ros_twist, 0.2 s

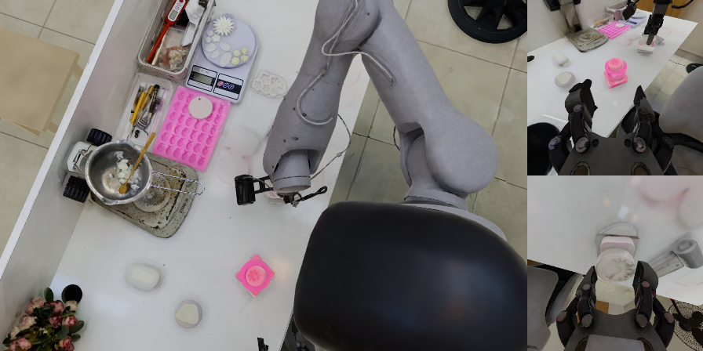R 240 -188 61, -1 0 -100, 45 -89 -1, 67. L 148 146 133, 65 -71 -27, -74 -67 0, 68. Camera 228 9 1235, 6 -17 -98, -94 -33 0

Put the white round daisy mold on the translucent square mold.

right_twist: {linear: {x: 0.001, y: -0.001, z: -0.012}, angular: {x: -0.01, y: 0.00, z: 0.01}}
right_gripper: {position: 0.089}
left_twist: {linear: {x: 0.000, y: 0.000, z: 0.000}, angular: {x: 0.00, y: 0.00, z: 0.00}}
left_gripper: {position: 0.068}
